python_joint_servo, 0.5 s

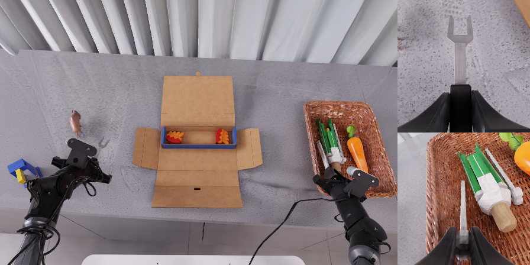R joints -39 69 -28 91 32 -91, 302 -399 84, 88 -3 -48, -22 -91 -35, 11. L joints 6 71 -48 -7 38 27, 314 307 96, 60 0 -80, -27 -94 -20, 18. Camera -3 -10 854, 49 0 -87, 1 -100 0
right.servo_j([-0.685, 1.209, -0.480, 1.592, 0.552, -1.581])
right.gripper.move(0.011)
left.servo_j([0.107, 1.235, -0.844, -0.124, 0.667, 0.473])
left.gripper.move(0.018)

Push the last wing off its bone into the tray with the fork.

right.gripper.move(0.000)
left.servo_j([0.338, 1.224, -0.709, -0.153, 0.568, 0.286])
left.gripper.move(0.000)
